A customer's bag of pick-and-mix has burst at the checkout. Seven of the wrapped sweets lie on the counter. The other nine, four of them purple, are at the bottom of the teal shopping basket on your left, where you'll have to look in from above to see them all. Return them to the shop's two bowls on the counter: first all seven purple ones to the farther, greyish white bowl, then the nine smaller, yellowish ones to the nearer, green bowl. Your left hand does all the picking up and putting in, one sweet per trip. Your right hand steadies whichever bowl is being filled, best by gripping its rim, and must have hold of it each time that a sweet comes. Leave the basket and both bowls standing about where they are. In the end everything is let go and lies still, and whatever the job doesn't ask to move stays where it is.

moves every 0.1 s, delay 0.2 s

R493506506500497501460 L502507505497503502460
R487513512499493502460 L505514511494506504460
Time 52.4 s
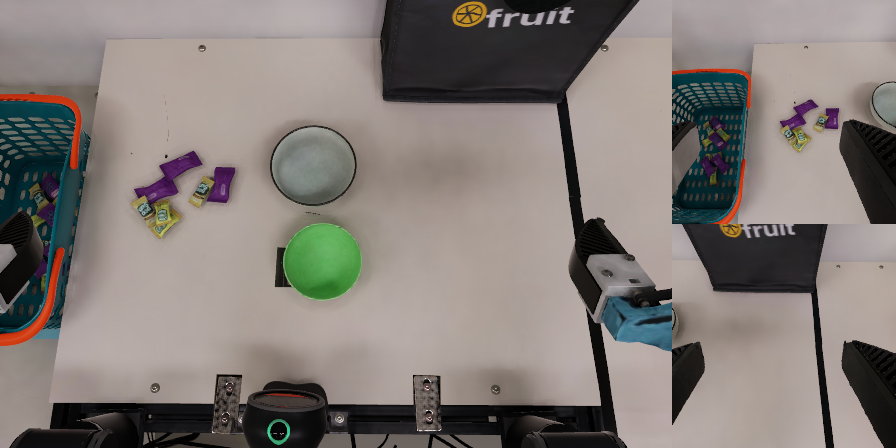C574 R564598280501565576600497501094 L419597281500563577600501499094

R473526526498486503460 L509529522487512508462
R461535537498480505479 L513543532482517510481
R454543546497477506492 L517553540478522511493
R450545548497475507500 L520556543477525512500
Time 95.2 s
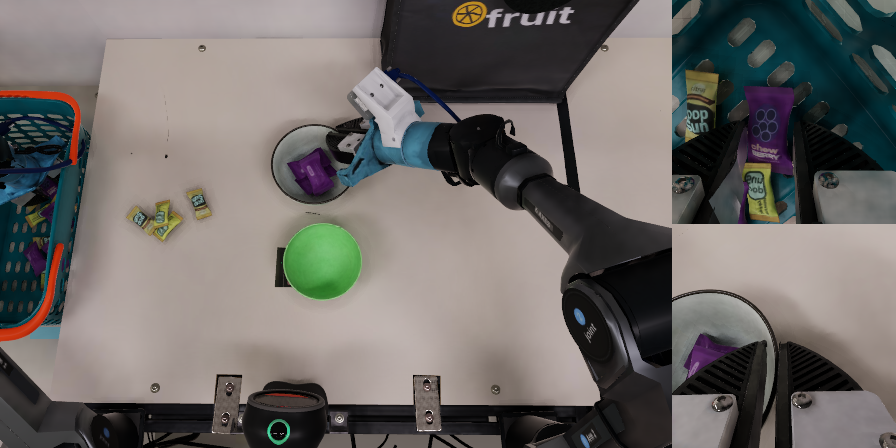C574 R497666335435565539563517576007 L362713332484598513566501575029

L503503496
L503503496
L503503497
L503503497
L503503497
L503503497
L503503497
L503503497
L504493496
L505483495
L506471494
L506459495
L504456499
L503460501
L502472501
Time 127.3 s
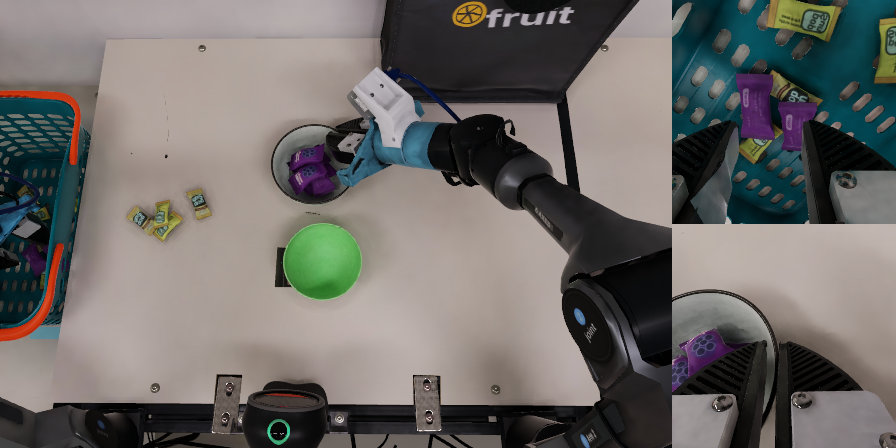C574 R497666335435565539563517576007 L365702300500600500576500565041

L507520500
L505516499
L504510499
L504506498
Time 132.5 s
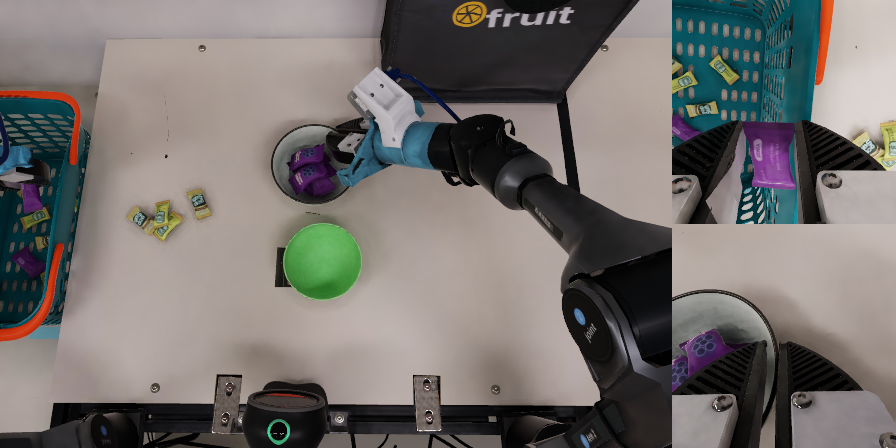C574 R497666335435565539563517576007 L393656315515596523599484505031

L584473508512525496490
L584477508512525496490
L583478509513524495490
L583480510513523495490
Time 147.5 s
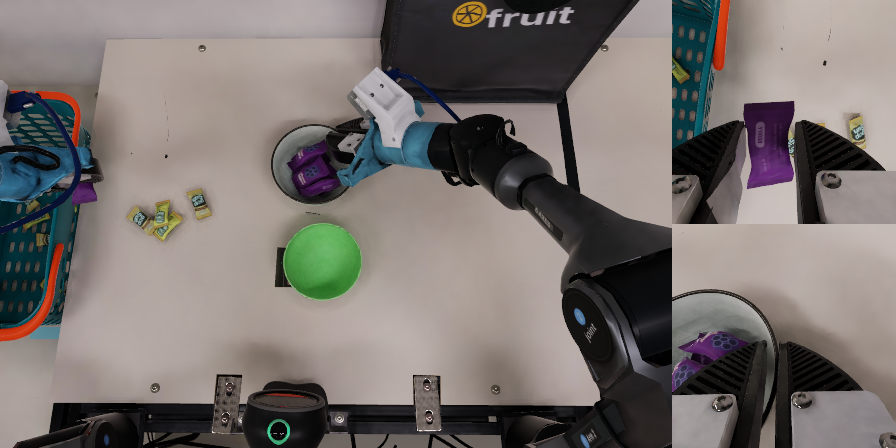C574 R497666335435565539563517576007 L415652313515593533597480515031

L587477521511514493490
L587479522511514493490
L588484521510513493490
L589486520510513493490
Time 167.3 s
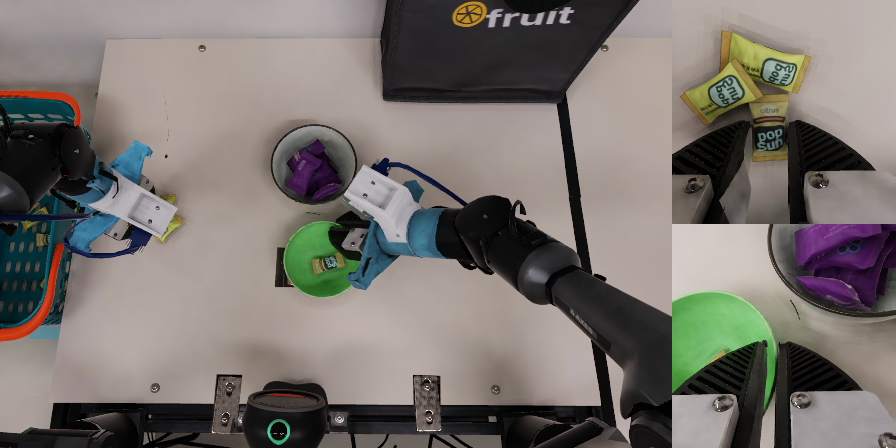C574 R498668299436574522550517585007 L422677307500600502456502410023

L562457476502479484490
L573463474501479482490
L578470474499480481490
L580473475499480481490
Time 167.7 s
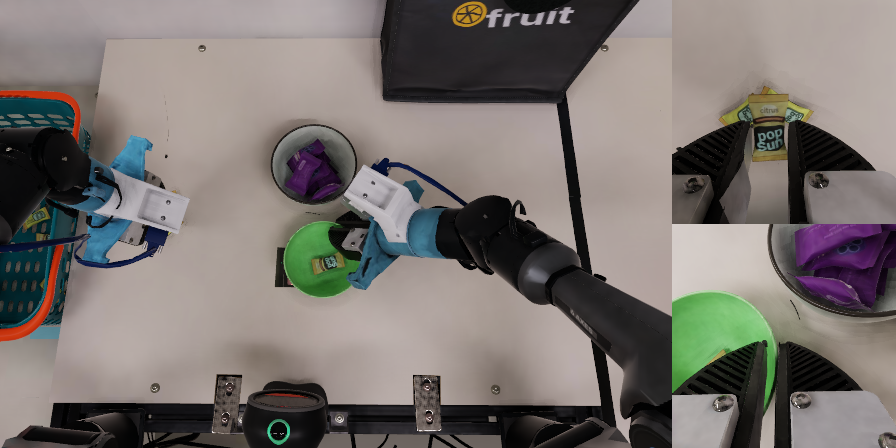C574 R498668299436574522550517585007 L435665302511599508474511404023

L580475476498480481490
L580476477498480480490
L578480480499480481490
L575484481498480481490
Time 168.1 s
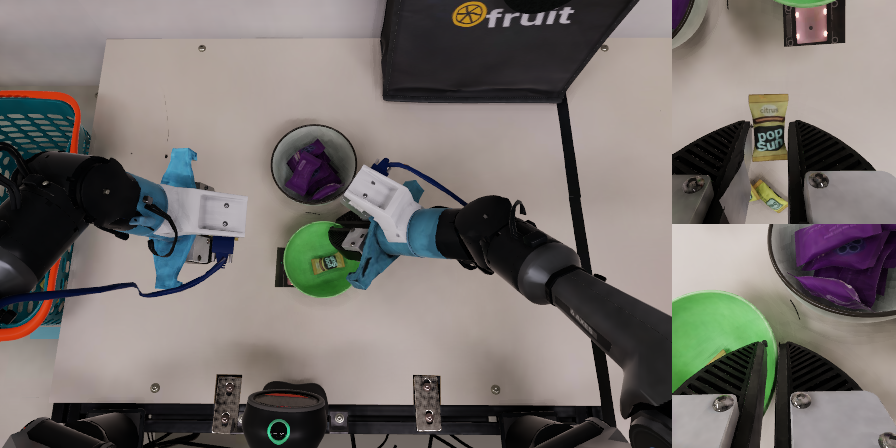C574 R498668299436574522550517585007 L460657295527596511495513401023

L562496484497481484490
L549506486496482488490
L530521490495483494490
L515533493493484500490
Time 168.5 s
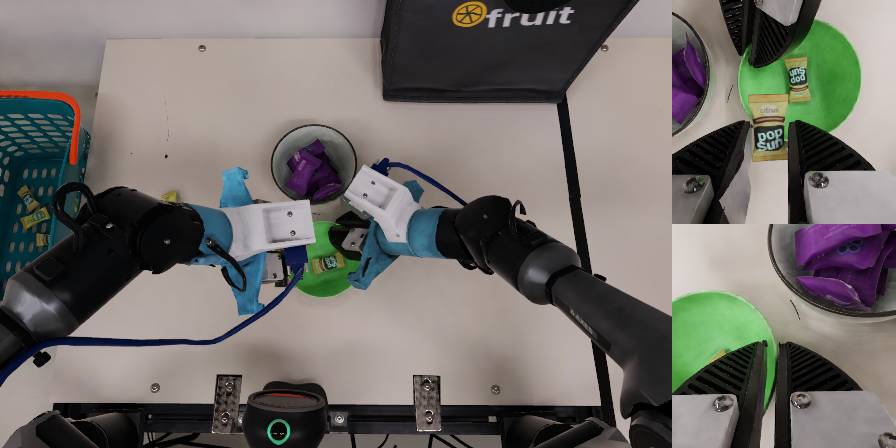C574 R498668299436574522550517585007 L483655289540590517517511402023

L505532496493488503490
L500525499494491505490
L500513500497495503490
L501504500499497501490
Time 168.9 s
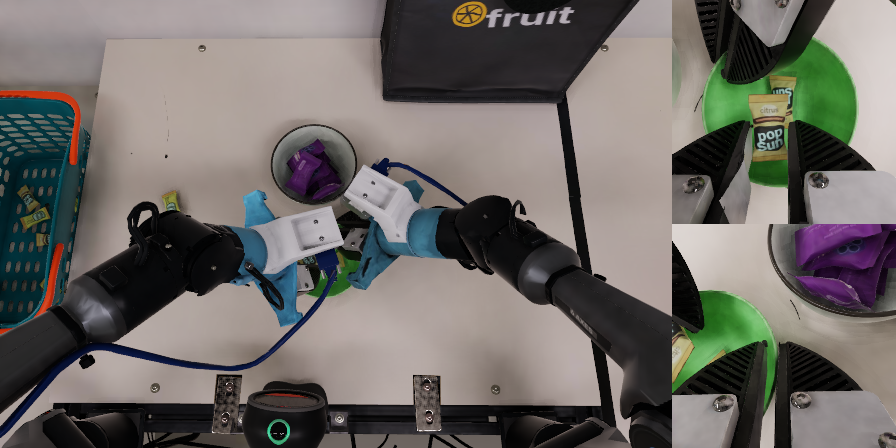C574 R498668299436574522550517585007 L488664287537591516531504405023

L502499501
L502499501
L502499501
L502499501
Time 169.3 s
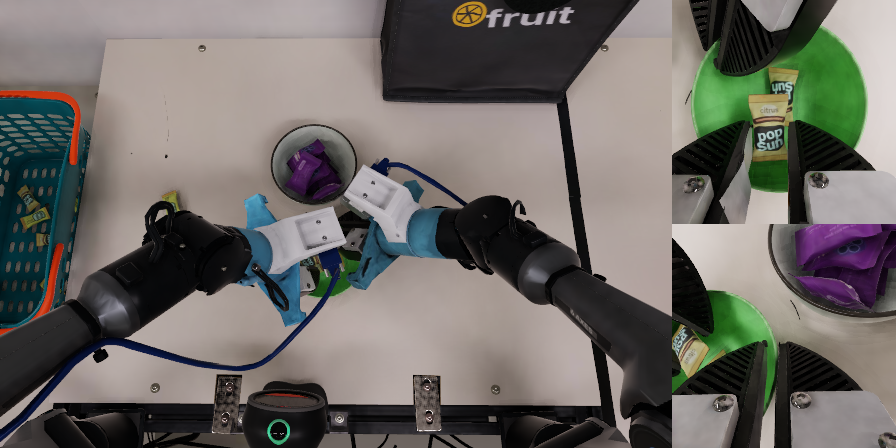C574 R498668299436574522550517585007 L487667287535592516534503406023

L502499500
L502499500
L502499500
L501499501
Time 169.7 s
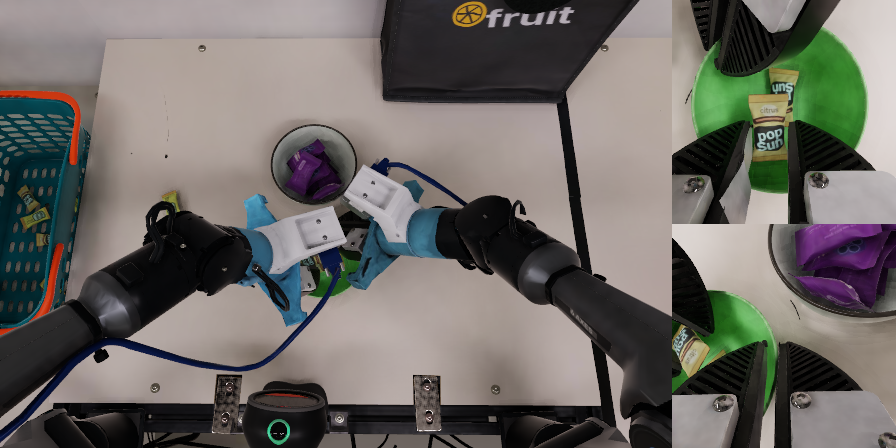C574 R498668299436574522550517585007 L487667287535592516535503406023

L501498501
L501498501
L501498501
hold
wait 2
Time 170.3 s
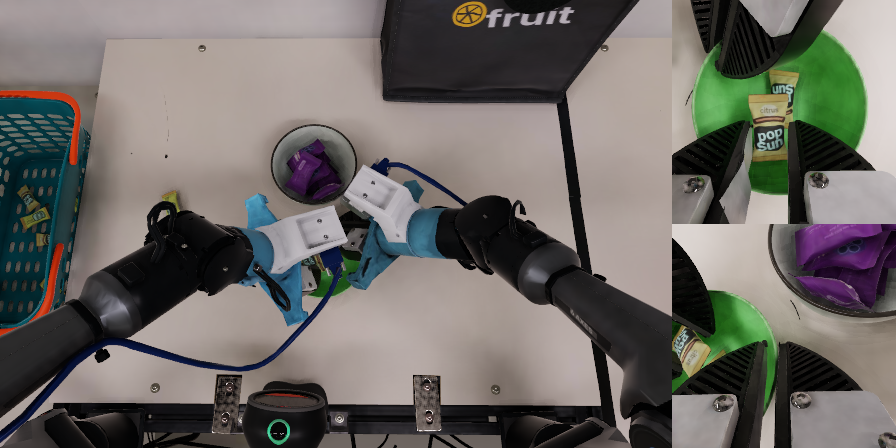C574 R498668299436574522550517585007 L488667287535592516535503406023

L500500500500500500514
L500500500500500500511
L500500500500500500508
hold
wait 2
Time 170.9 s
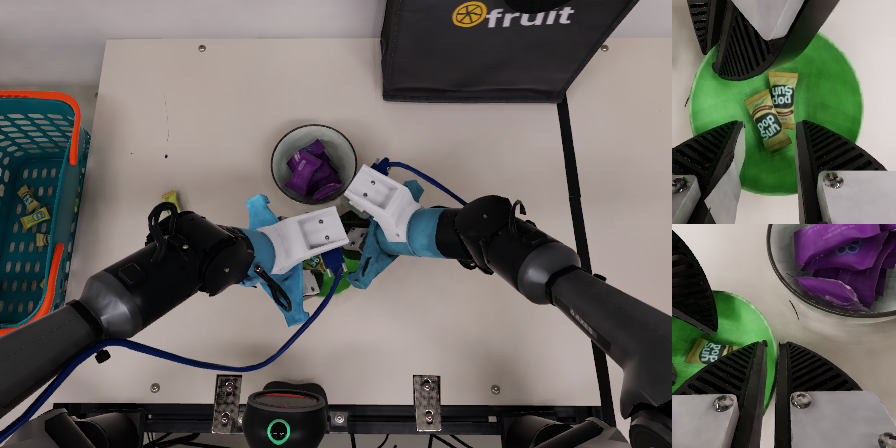C574 R498668299437574523550517585007 L488667287535592516534503406032

L502490500499495498500
L505480499499490497500
L501469501497482497500
L495462502496477497500
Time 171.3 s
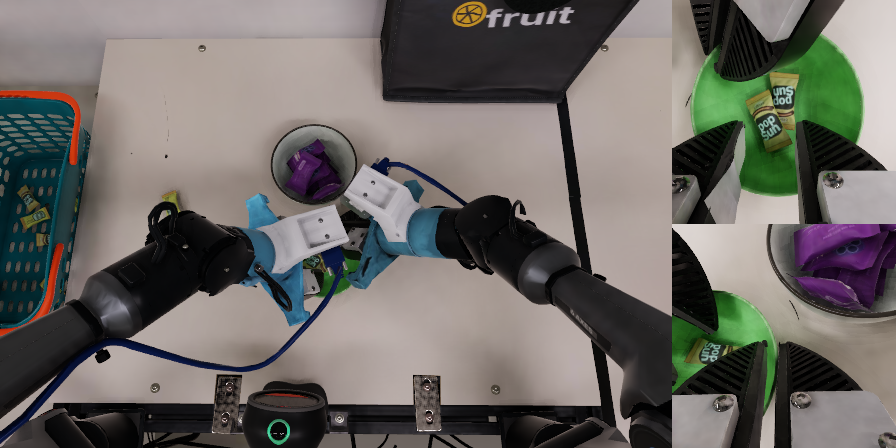C574 R498668299437574523550517585007 L488666287535592516537502407032

L474469509492470500500
L455479516489466502500
L438494522487461505500
L429504526485459507500
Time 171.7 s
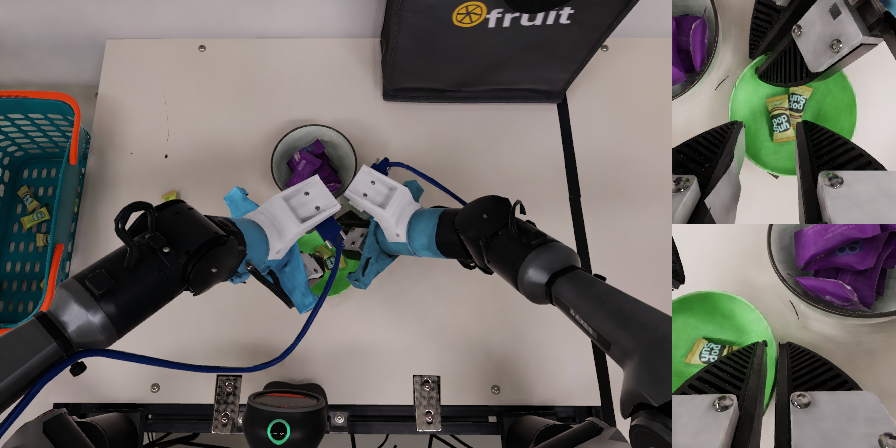C574 R498668299436574522550517585007 L485656290532592521561497421032

L426511527485459508500
L426515527484459508500
L429518524485462507500
L433518522485464507500
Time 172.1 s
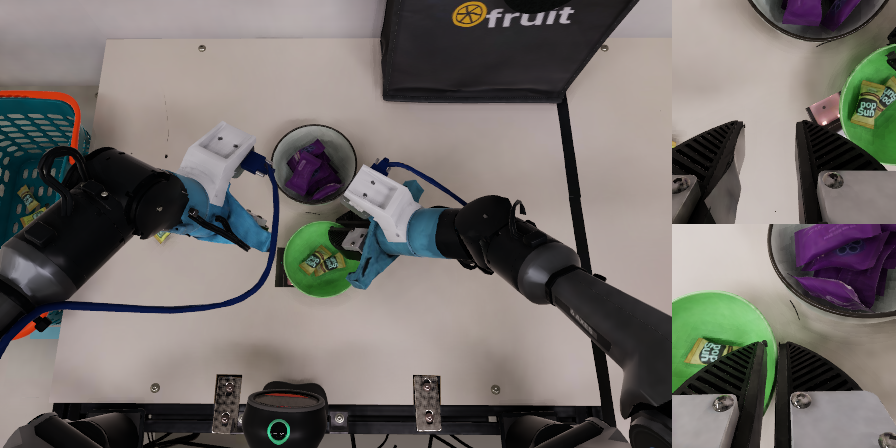C574 R498668299436574522550517585007 L462656300516597518590493458032

L443515518487469506500
L452513515489474505500
L465509510492481504500
L475507506493487503500
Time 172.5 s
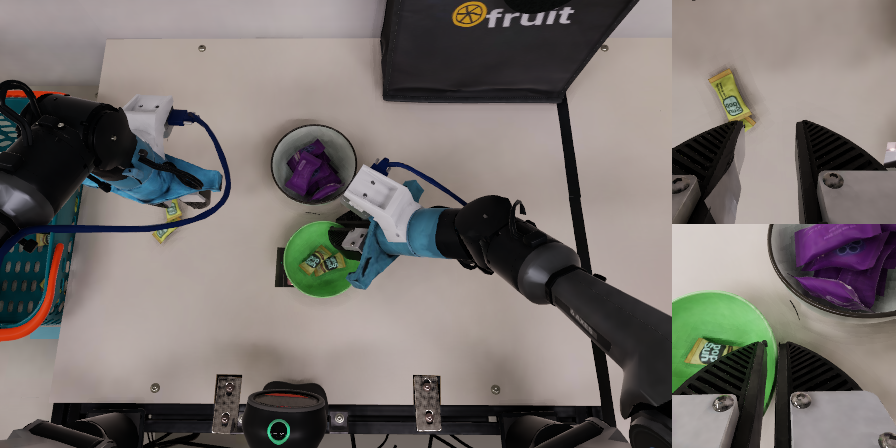C574 R498668299436574522550517585007 L441662308504600507600497498032

L487504501495493502500
L494502497497497501500
L498501496
L498500496
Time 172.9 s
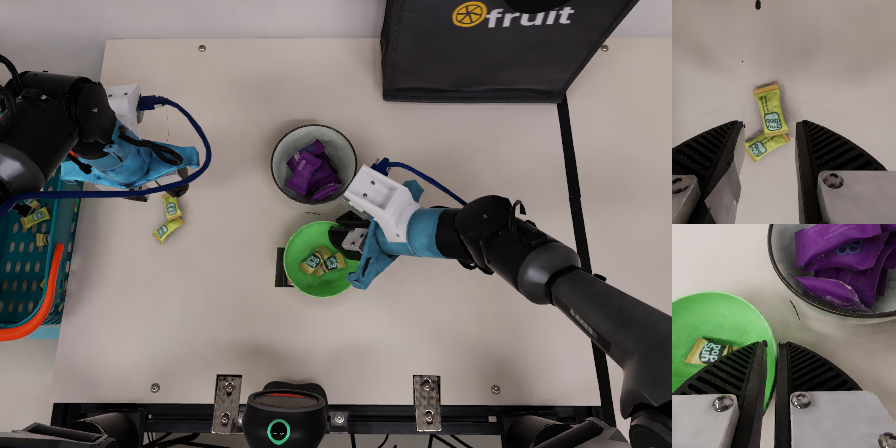C574 R498668299436574522550517585007 L434664312500600502599499513032

L498500496
L499500496
L499500496
L499500497
hold
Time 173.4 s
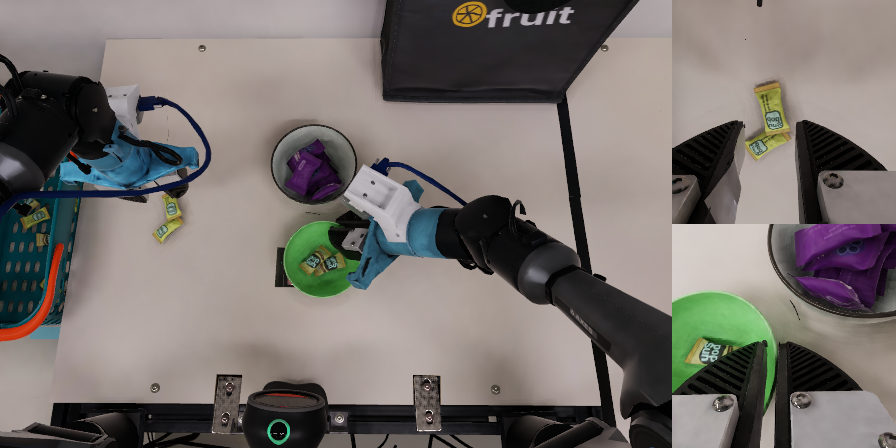C574 R498668299436574522550517585007 L434664311500600502599500513032

hold
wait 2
L500509499
L499517499
L499526500
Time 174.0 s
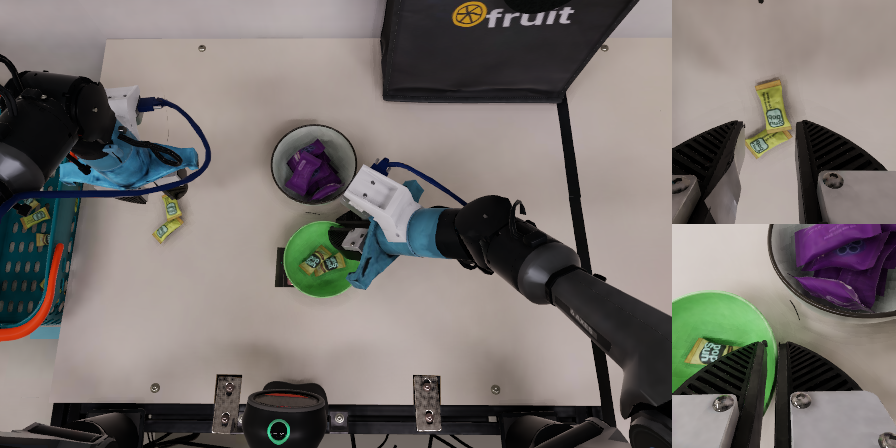C574 R498668299436574522550517585007 L433664311500600501599500513032

L500531503
L500530504
L501527504
L501521504
